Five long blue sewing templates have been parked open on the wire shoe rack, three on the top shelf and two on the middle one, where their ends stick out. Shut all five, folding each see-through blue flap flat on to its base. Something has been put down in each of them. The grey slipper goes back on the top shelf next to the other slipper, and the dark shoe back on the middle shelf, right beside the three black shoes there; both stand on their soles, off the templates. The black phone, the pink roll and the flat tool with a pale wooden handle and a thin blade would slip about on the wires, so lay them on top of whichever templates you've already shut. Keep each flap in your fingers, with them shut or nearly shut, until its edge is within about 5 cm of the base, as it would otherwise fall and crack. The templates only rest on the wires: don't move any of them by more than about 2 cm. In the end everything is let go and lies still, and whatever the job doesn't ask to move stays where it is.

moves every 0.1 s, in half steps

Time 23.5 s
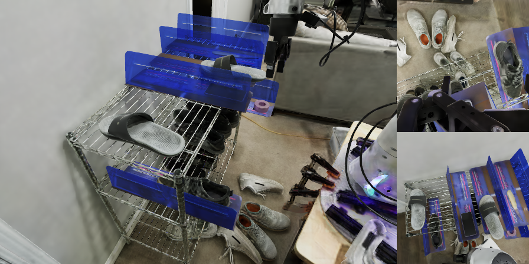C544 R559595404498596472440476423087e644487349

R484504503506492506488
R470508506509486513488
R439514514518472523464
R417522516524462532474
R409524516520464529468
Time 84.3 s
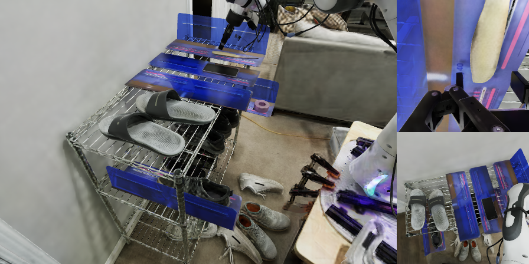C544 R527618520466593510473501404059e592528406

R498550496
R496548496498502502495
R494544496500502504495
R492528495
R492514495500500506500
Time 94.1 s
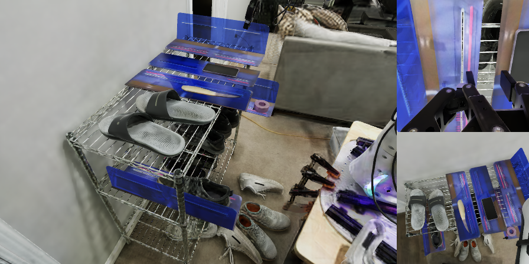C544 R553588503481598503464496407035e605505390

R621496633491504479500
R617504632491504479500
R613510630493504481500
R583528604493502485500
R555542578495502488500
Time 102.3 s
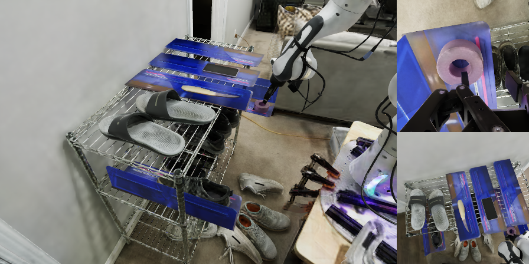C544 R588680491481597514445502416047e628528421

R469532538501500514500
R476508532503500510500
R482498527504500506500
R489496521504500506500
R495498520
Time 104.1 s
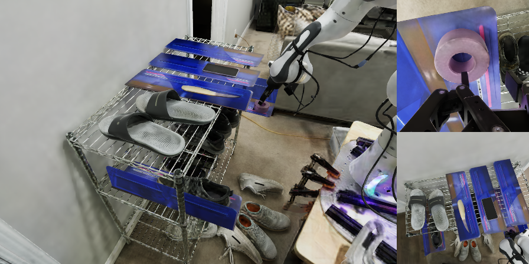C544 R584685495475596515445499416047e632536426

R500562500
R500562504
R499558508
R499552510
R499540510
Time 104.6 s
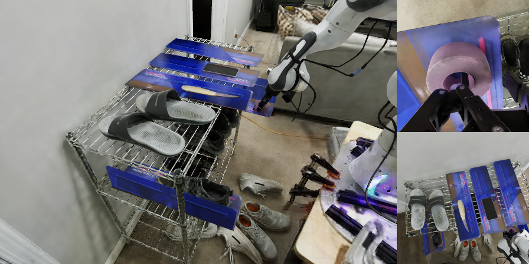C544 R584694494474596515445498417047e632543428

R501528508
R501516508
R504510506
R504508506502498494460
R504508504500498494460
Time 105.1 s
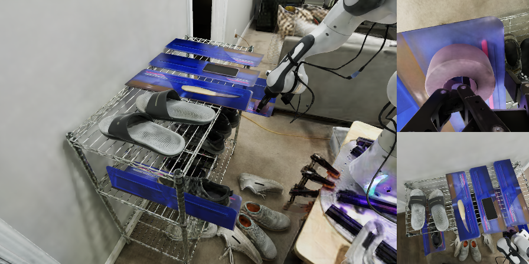C544 R583696495475596515445498417040e631546429

R504508504500498494460
R502506502500500496464
R504496500500500496473
R504486500500500498476
R504464500500500498477
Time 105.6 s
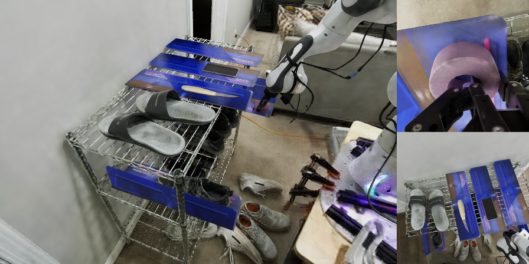C544 R583696496475596516446500416023e630546429

R504442498500500498477
R504436496498500498477
R505438488
R506454478494502498490
R506468472492502497490
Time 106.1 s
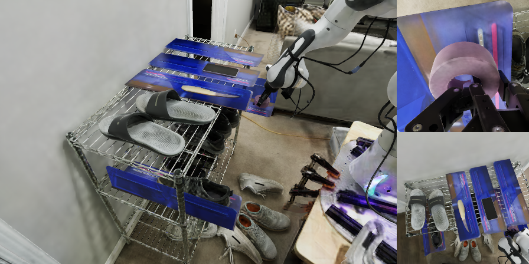C544 R583690499476595518446502416022e630541428

R506480470492502499490
R504484472492502499490
R504484474492504499490
R504484478492504499490
R503484480494502500490
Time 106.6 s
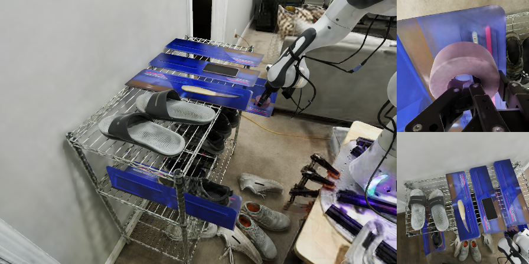C544 R583689497476596517446501416022e630540427

R503486486
R503490492
R502496496
hold
R500504502
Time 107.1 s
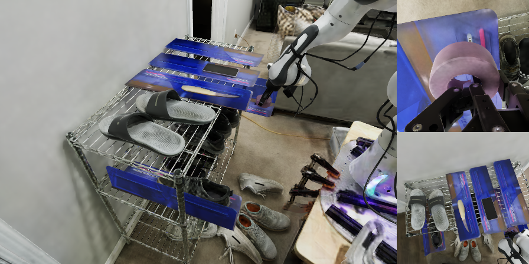C544 R584687495476596515445500416022e631537426

R498504504
R498504504
R498504504
R498504504
R498504504
R498504504
R498504504
R504480502
R508456501
R518406497500496500490
R529362488500494498490
R536330478498492498490
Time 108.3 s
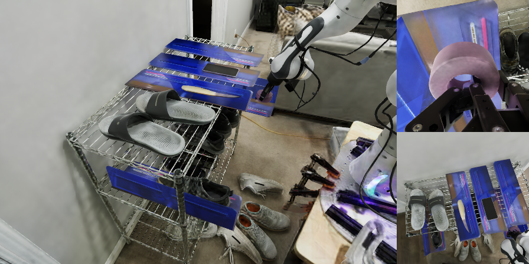C544 R584676497474595516445499416022e634530423

R542316469498490496490
R541312465498488496490
R537318462498488494490
R527322464498490496490
R518324467500490496490
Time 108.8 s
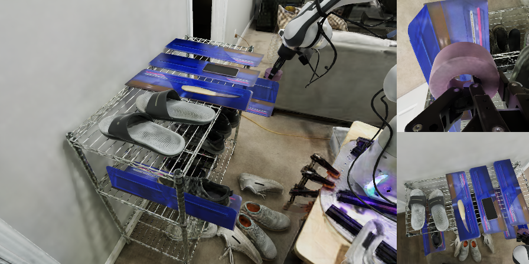C544 R589643497475596514449499414022e641509406

R508326470500492498490
R506330472500492498490
R485352483500492498490
R468372492500490498490
R427412511500490500490
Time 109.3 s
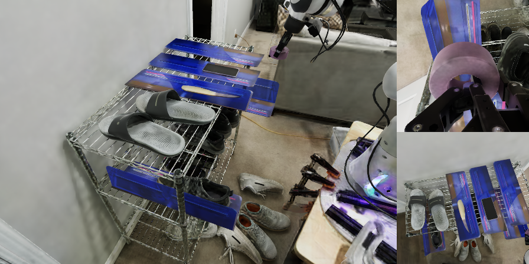C544 R587615495477596513453501412022e637497390

R396444529500492504490
R363478545500494506490
R346502558498494504490
R337520569498496504490
R332528577498496504490
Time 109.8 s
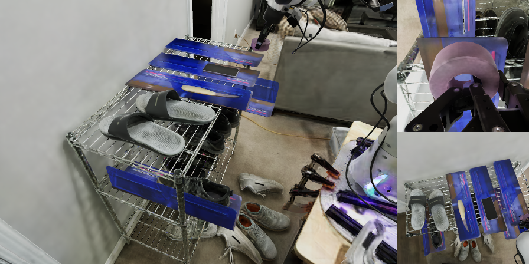C544 R564610500476596513458502409022e632501396

R340534579
R348534578498496502490
R373538569
R396542561
R431546545
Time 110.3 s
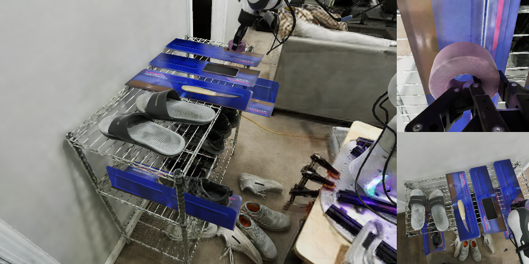C544 R541615509474596512460501408022e623513410

R455548535
R474538524
R483526519
R485512515
R485504511
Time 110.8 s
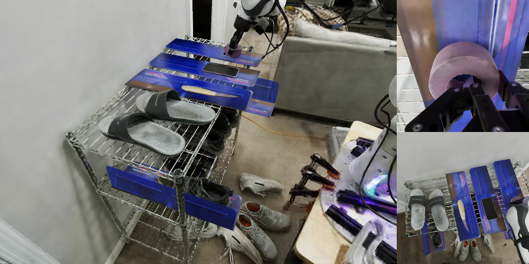C544 R538622512474596510460499408022e620520414

R483502509
R483502509
R485504507502500500524
R485504507502500500524
R485504507500500500524
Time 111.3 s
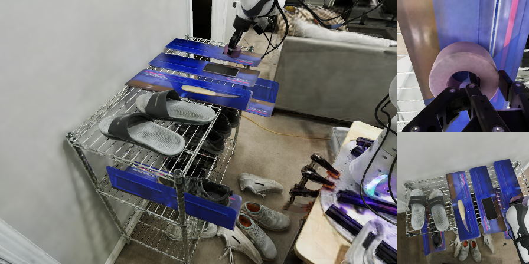C544 R537622512475596511461500408034e619520414

R490504505500500500516
R494504504500500502507
hold
hold
hold
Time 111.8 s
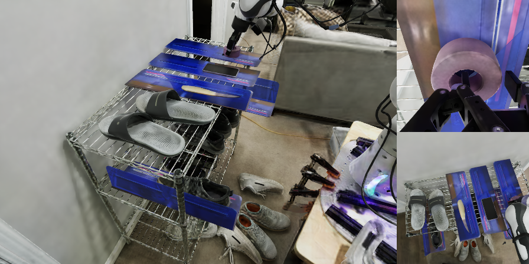C544 R536623513475596511460500408046e618521415

hold
hold
hold
hold
hold
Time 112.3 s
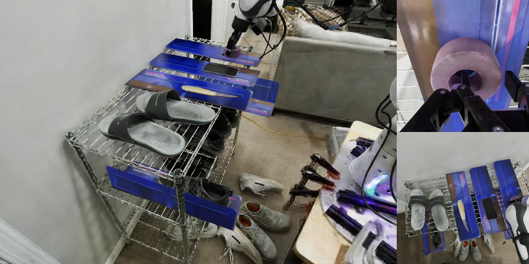C544 R536623513474596511460500408046e618521415

hold
R502482498
R502466498
R510434497
R519410491
R568416479
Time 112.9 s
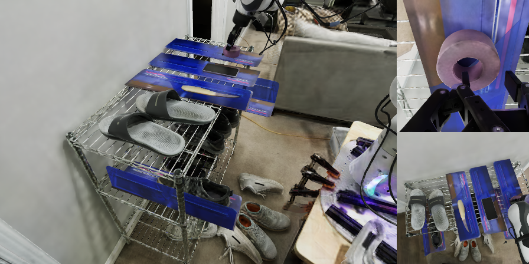C544 R536615515473595513459500409046e620518413

R610430468496496498500
R653472458494494498500
R678506452494494500500
R680542450496494500495
R669564456500494500495
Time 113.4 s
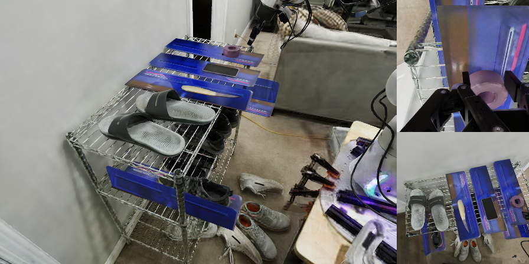C544 R560611514471595510460497408045e630510407

R651586464504494500494
R636598471504494500500
R622610482504496498500
R611620496502496496500
R597632511503498492500
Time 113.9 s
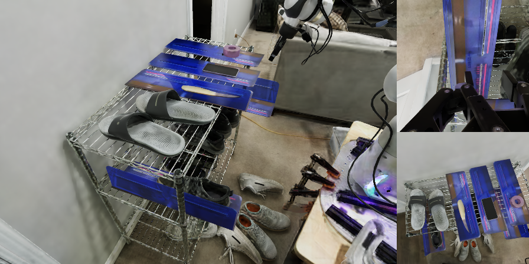C544 R589629511471595510461497408039e640510407

R589642524501498488500
R579648540499498482500
R571652553498498476500
R542636557498498478500
R518622553499498480500
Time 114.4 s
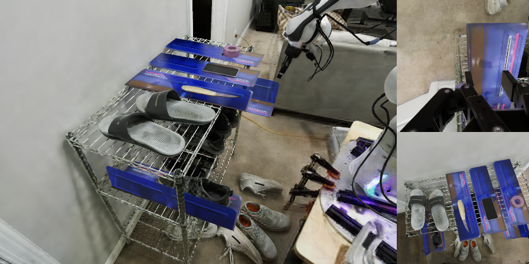C544 R607658515481598506460498408039e641524419

R497600544501500486500
R490584535503500490500
R490562527503500492500
R494546522502500494500
R497528520502502494500
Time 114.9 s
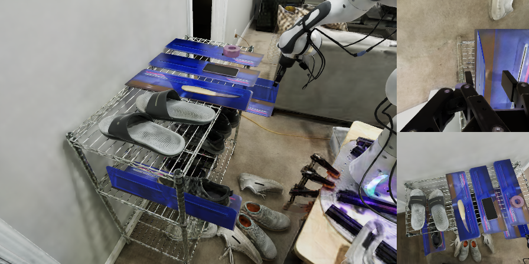C544 R605671519483598505461498408039e638535425

R499514516504502494500
R501508514504502494500
R499506510504500494500
R499506508502500494500
R499506508502500494500
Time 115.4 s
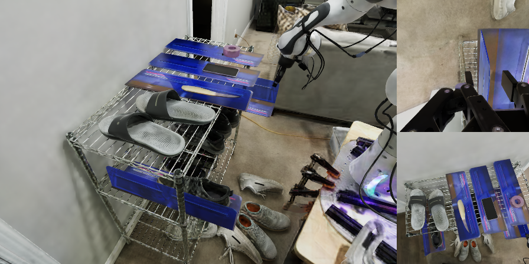C544 R605671520484599506461499408039e638536426

R500506506
R500506506
R500504504
hold
hold
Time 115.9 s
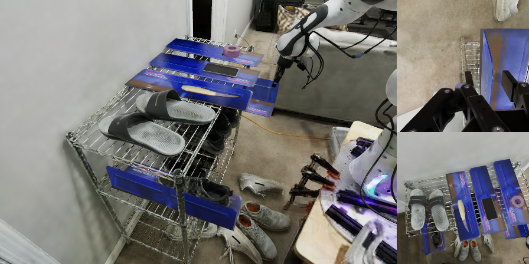C544 R605672521486599507461501408039e637537426

hold
hold
hold
hold
R500500496502500498481
R498500496506500498481
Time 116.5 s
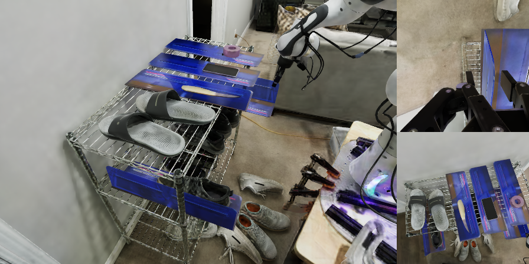C544 R605672521486599508461501408031e636537426

R497500490508500497474
R495500482508500497484
R492498463517500489492
R491494451525500484500
R486492435531500480500
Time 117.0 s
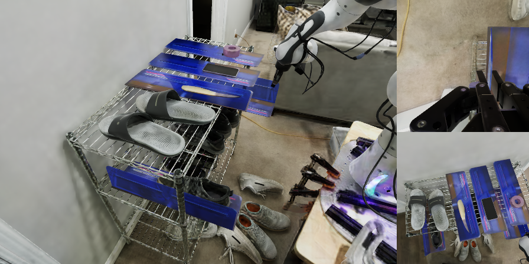C544 R604675521491598520461515409010e631536425

R483488421532500478500
R484488417532502478500
R488490417529502480500
R491492423529502482500
R495498429529504482500
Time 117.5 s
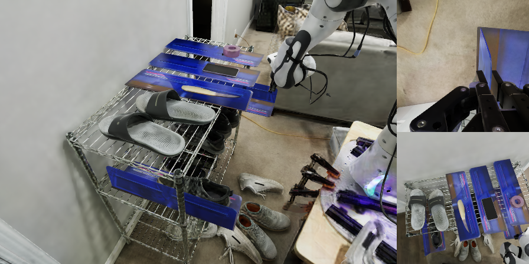C544 R598675510503591540466539415010e606534417

R498506436531504484500
R500518440533506482500
R502530444535506482500
R506538448537504481500
R509544457539504481500
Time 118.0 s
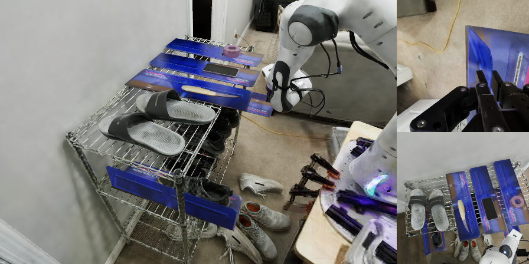C544 R593679499512580558470559425010e578546401

R515546463542504479500
R518548471542504479500
R518548477542504479500
R515550485535504482500
R515554491529502486500
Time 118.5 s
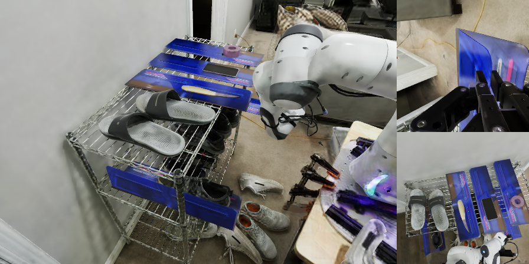C544 R591686492520565573475576439010e560572379

R517548489519504489505
R519538487513506491505
R519520481507508492507
R516506471504508494500
R518500471500510496500
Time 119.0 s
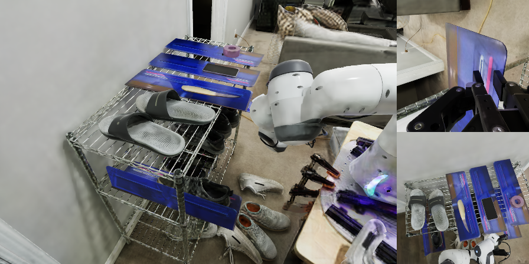C544 R587693487520557579480582446018e559589363

R524498474500510496500
R535496482498512496500
R545496487498512496500
R549498491498512496500
R547498491498512496500
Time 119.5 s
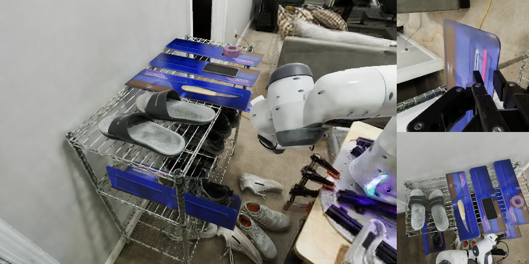C544 R585693485520557580481582446018e559589360

R545498491498512496500
R545498491498512498500
R537498491498510498500
R523500492498506498500
R511504491
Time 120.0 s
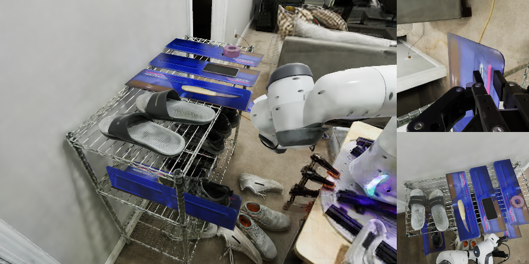C544 R591692485524557579479582447018e559589360

R501504492
R496504494
R496502496
R496500498
hold
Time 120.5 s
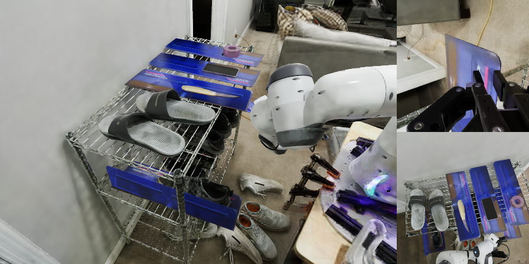C544 R591693484524557578478582447018e559589360

hold
hold
hold
hold
hold
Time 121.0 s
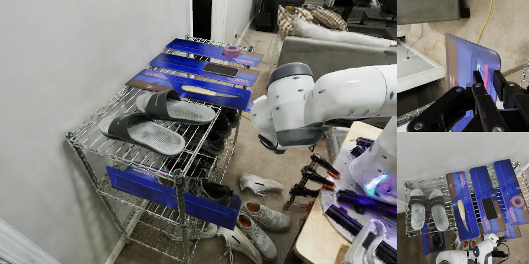C544 R591693484524557578479582446018e558588360

hold
R499478490500502502505
R495456480502502502505
R488426443503506510505
R480404408507510517500
R471400372508512523500
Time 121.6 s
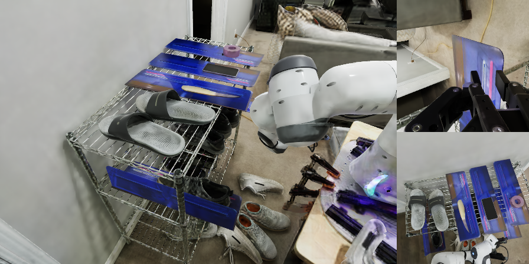C544 R590684478525557578473582449023e557580353

R466404347508514527500
R461414335502514528500
R459420333498516528500
R455428339490516525500
R447432342484514525500
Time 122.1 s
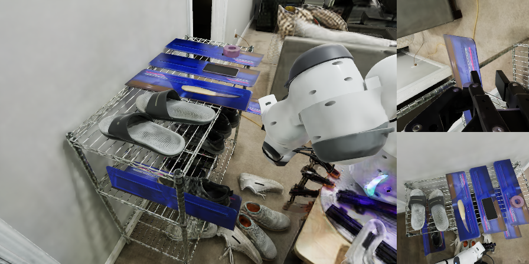C544 R581671448523561576459577451023e560561326

R434438349476512524500
R428440355472512522500
R417446360466510524500
R409452361464510524500
R403462365460508525500
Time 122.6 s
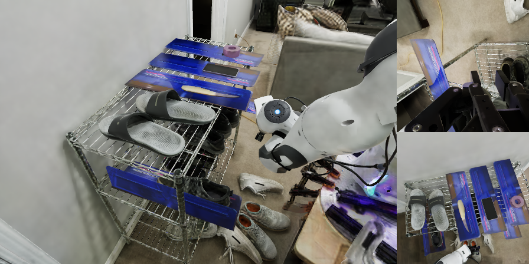C544 R567665419518578560450560438023e576539306

R397470369458506525500e571364517
R390476374456502527500
R386480378454500527500
R378486381454496531505
R370492385454492533505
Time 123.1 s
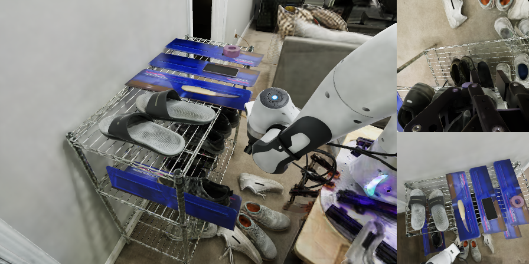C544 R549664392505593535446532422027e585519313

R374496403459490535500
R377492427467488538500e479442663
R393490453477490537500e471466664
R410490474486492531500
R432492495493496522500
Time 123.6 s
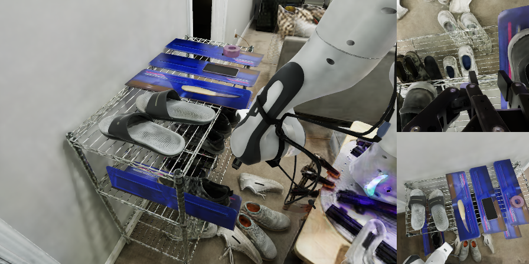C544 R532665374484598512450503414029e583509336

R444502498497496518500
R458508501501496514500
R453518485499492516500
R438528470498486524500
R425536461500480532500
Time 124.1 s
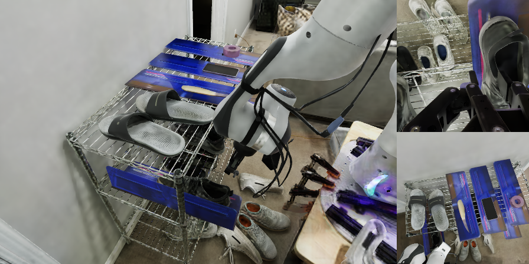C544 R524664365469595502456488411029e583510335

R413542454503472542500
R407546452507466549500
R422542471511470543500
R440538492514476533500
R467530516513486519500
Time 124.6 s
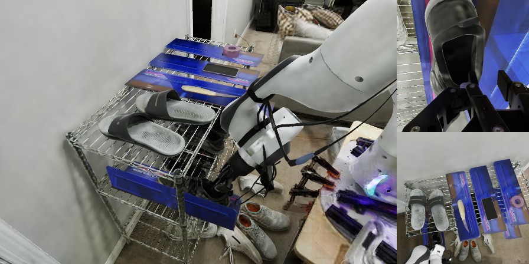C544 R510669350443582491479475405029e583516320

R482522531511494509500
R489514537510500503500
R493510538508502499500
R496510536508502499500
R498510534508502497500e494522478
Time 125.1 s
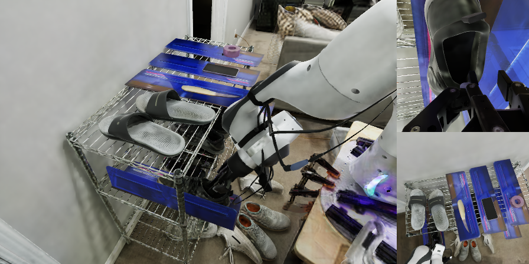C544 R509670352441580492482477404029e582519317

R498512528506502496500
R499512516
R500512506
R500508500
hold
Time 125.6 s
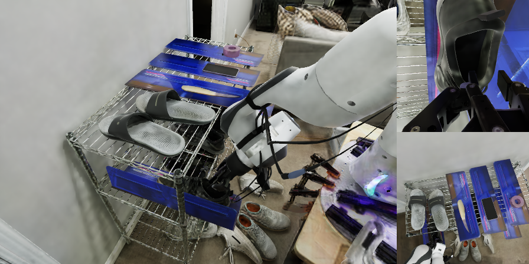C544 R508671355441581494482480404029e581521315

hold
R502496500
R502496500
R502496500
R502496498
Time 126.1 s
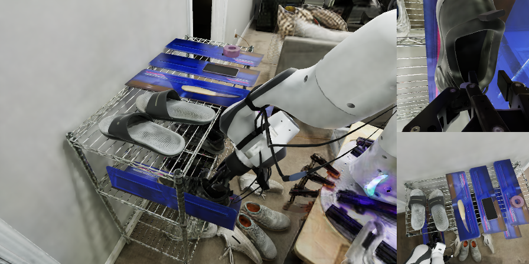C544 R508672355442581494481479404029e581522314

R502496498
R502496498
R502496498
R502496498
R498502498
R494508498
R486518495500500500505
R478530493500500500505
R474544492e478550476
R474556494e474562472
R476562498
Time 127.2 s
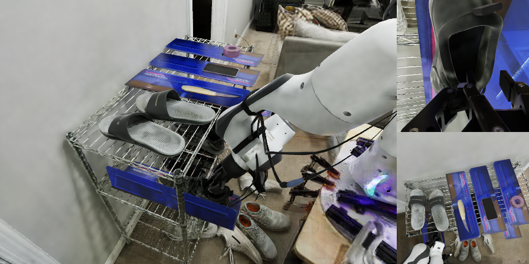C544 R505674353441581494481479404034e580525313

R478562498
R482554499
R484544499
R488532501e487538483
R490524501e491530487
